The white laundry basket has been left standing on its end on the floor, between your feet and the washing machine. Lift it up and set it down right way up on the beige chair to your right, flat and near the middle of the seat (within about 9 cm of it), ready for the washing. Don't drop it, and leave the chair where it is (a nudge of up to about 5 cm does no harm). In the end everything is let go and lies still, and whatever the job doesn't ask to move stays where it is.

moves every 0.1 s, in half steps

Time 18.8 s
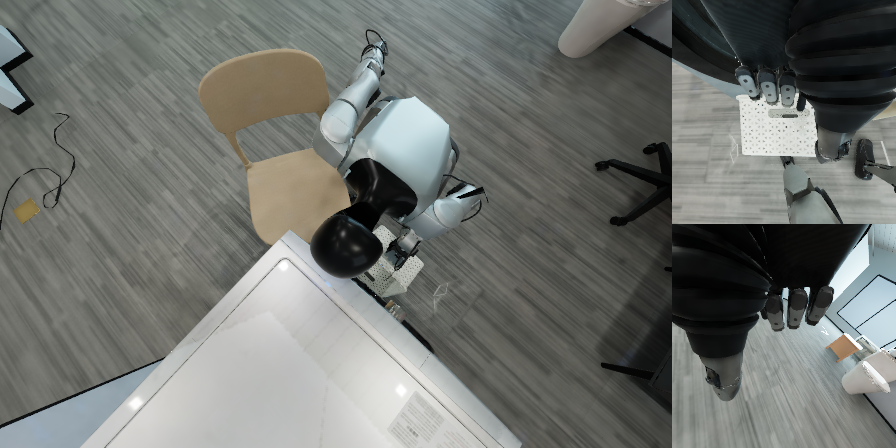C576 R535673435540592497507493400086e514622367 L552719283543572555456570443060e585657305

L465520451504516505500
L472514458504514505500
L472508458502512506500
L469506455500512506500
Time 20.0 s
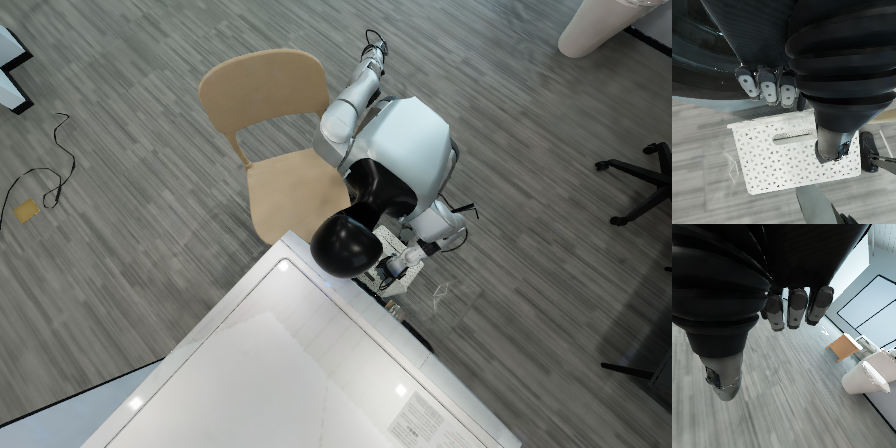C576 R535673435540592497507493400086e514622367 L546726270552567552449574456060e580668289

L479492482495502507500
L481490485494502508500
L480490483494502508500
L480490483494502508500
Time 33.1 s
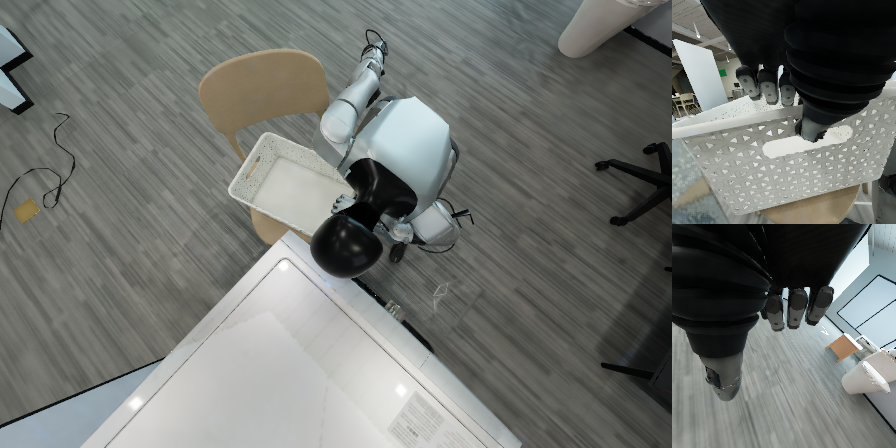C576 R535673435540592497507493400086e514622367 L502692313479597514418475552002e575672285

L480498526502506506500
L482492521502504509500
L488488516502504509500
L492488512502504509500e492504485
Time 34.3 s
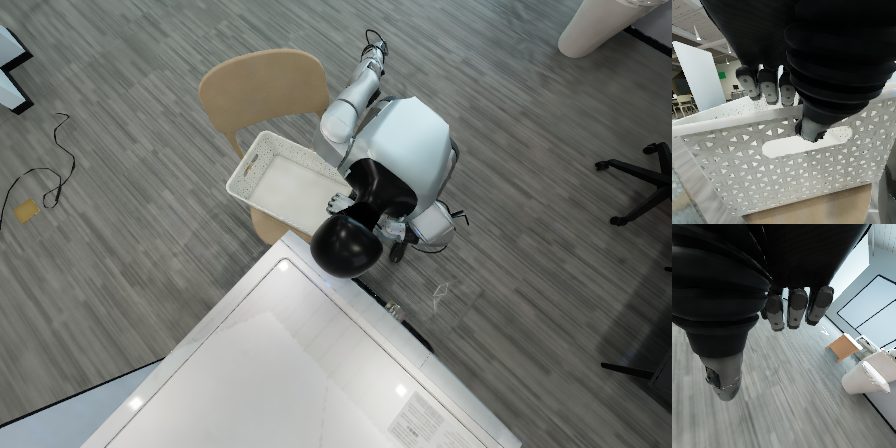C576 R535673435540592497507493400086e514622367 L499696315476596516419471552002e571674284

L501494504
L501494504
L502494506
L502494506
L502494506
L501494504
L501494504e497502487
L501494504
L504494505
L504494505
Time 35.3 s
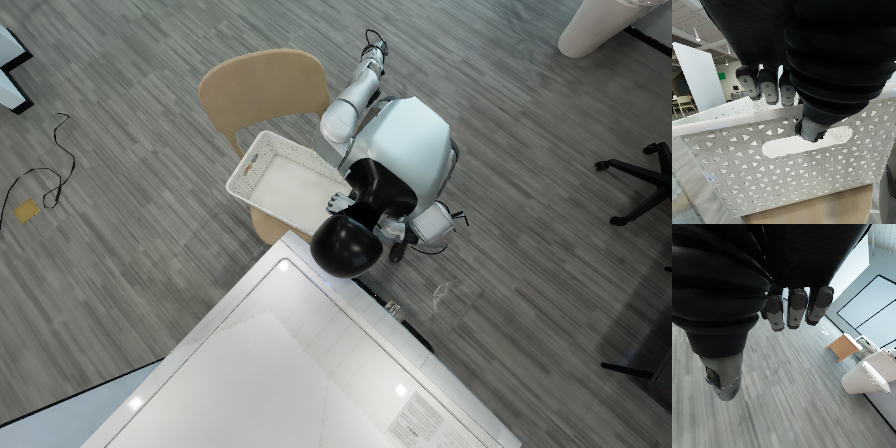C576 R535673435540592497507493400086e514622367 L498696316476596516420471552002e571674284

L504494505
L503494503
L503494503497504500540
L504494505497504500540
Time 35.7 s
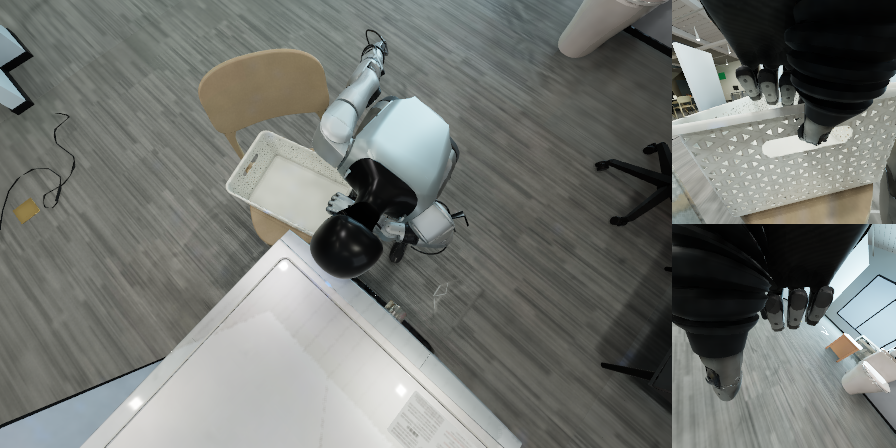C576 R535673435540592497507493400086e514622367 L498696316476596516420471552024e571674283

L505494503497504500540
L504494502498502501521
L501494502500502503509
L500494503
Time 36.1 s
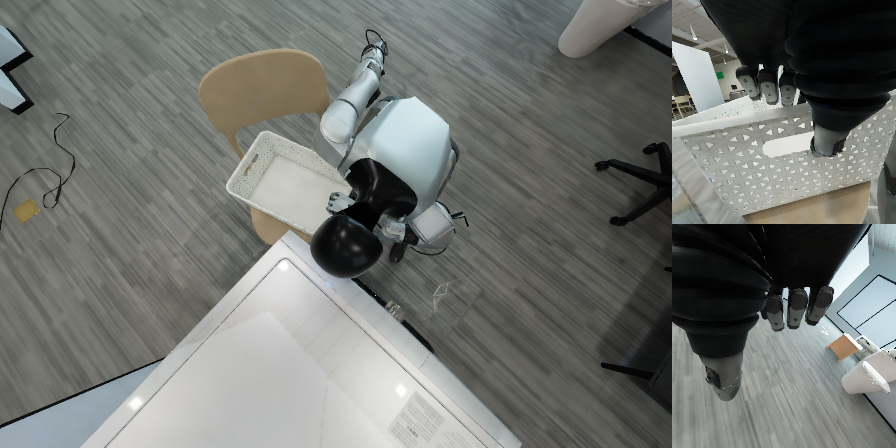C576 R535673435540592497507493400086e514622367 L499696316477596515420472553053e571674283

L500494503
L498496501
L502478496
L506460492
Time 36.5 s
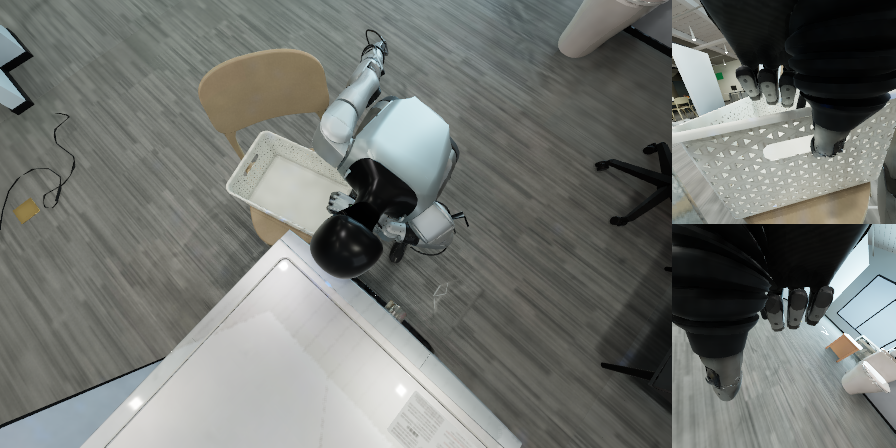C576 R535673435540592497507493400086e514622367 L499694316476596515420472554053e571674282

L505440482
L500432473
L495432461
L492432454
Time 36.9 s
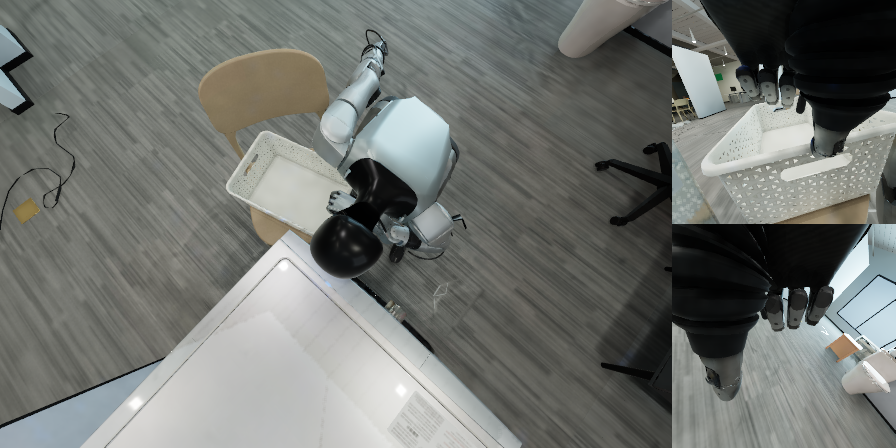C576 R535673435540592497507493400086e514622367 L499683311476596515421472554053e569675280

L495458470
L499480487
L502498496
L499500496
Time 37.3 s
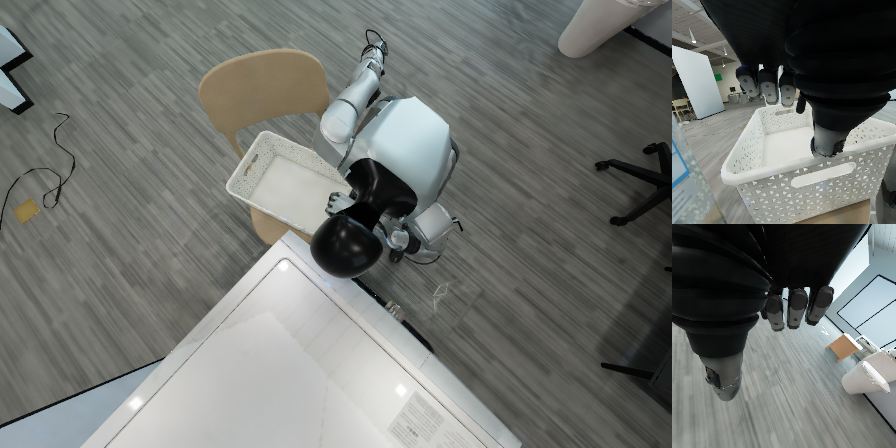C576 R535673435540592497507493400086e514622367 L499679309476596516421471555053e566675277

L498500494
L498500494
L499500496
hold
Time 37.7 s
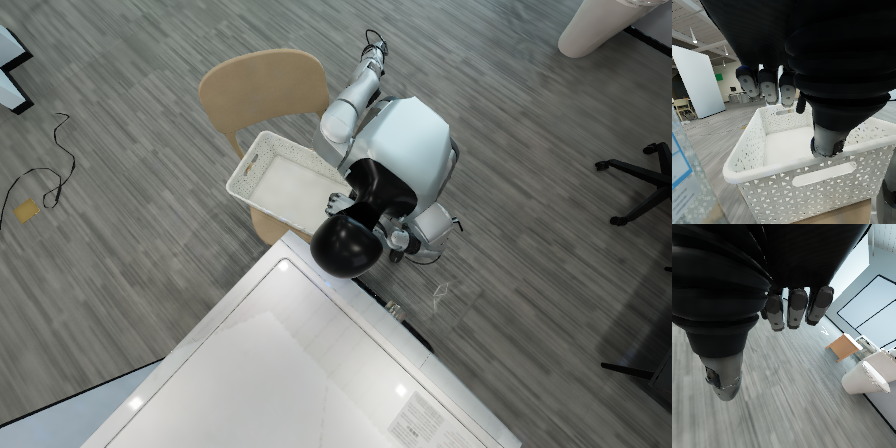C576 R535673435540592497507493400086e514622367 L499679308476596516421471554053e566675277

hold
hold
hold
hold
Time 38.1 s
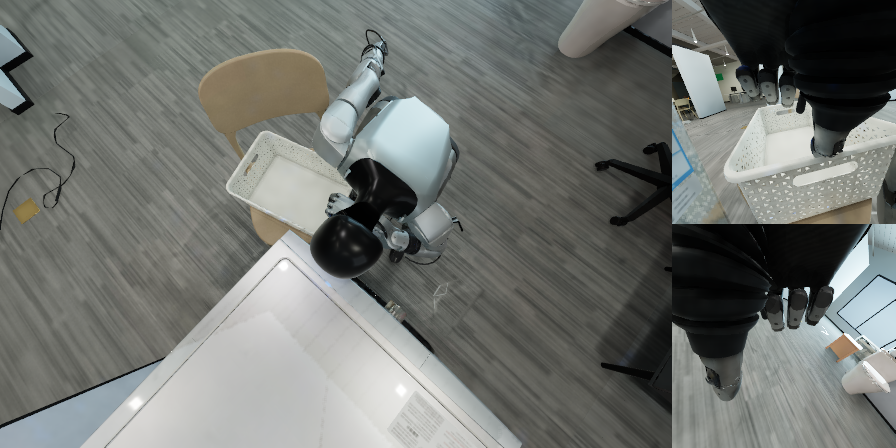C576 R535673435540592497507493400086e514622367 L499679308476596516421471554053e566675277

hold
hold
hold
hold
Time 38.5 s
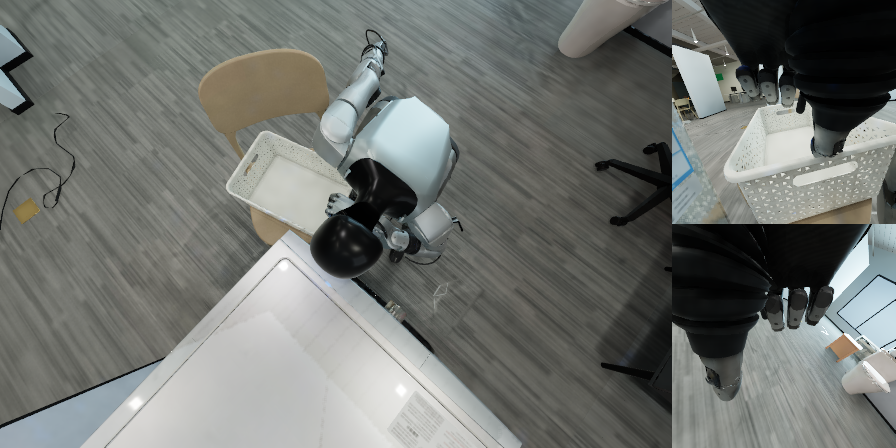C576 R535673435540592497507493400086e514622367 L499679308476596516421471554053e566675277

hold
hold
hold
hold
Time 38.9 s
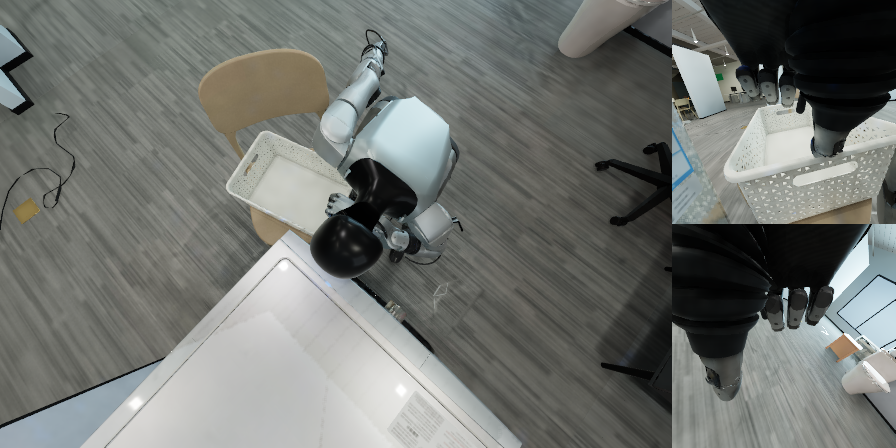C576 R535673435540592497507493400086e514622367 L499679308476596516421471554053e566675277

done
